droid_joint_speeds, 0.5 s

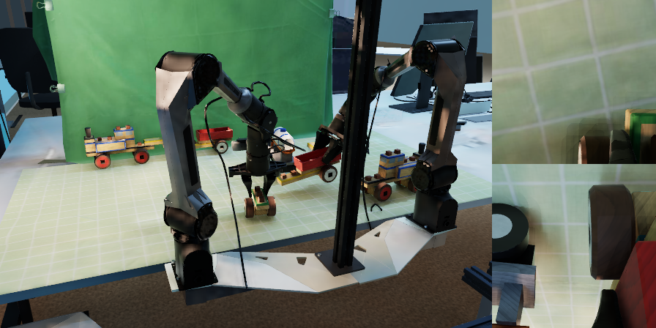R joints 7 90 -53 41 59 72, 266 -143 103, 1 55 -84, -100 -3 -3, 52. L joints -56 85 -45 14 42 -54, 191 85 60, 25 -9 -96, -21 -98 4, 31. Camera -689 424 499, 88 -31 -36, -33 -94 0

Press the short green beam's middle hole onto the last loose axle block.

[0.00, 0.07, 0.07, 0.06, -0.10, -0.11, 0.60, 0.00, 0.00, 0.00, 0.00, 0.00, 0.00, 0.81]
